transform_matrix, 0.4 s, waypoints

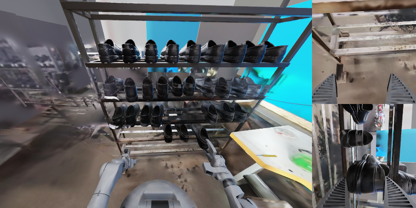R 452 -365 -81, 98 -5 -18, 18 0 98, 84. L 438 234 -281, 52 0 -86, -1 -100 -1, 119. Base. Camera 44 25 559, 84 0 -54, 0 -100 1
right matrix: 0.045 0.176 0.983 0.452 0.999 0.001 -0.046 -0.365 -0.009 0.984 -0.176 -0.081; gripper: 0.084
left matrix: 0.855 -0.007 0.518 0.438 -0.010 -1.000 0.002 0.234 0.518 -0.007 -0.855 -0.281; gripper: 0.119
base: 0.000 0.000 0.000

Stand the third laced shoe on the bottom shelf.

right matrix: 0.041 0.166 0.985 0.526 0.999 -0.002 -0.042 -0.376 -0.005 0.986 -0.166 -0.118; gripper: 0.044
base: 0.000 0.000 -0.001
